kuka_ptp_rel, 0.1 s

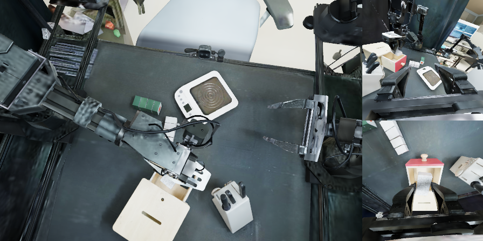R joints -17 23 -13 0 81 -86, 137 -28 139, 0 -3 -100, 34 94 -3, 39. L joints -6 -49 78 -13 -25 -9, -9 180 227, -2 -100 -9, -94 -1 35, 65. Camera 178 -6 745, -29 -4 -96, -16 99 0

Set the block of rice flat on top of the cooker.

R: PTP_REL {A1 1.45, A2 0.09, A3 -0.56, A4 0.23, A5 0.59, A6 -0.57}
R: GRIP(27.8)
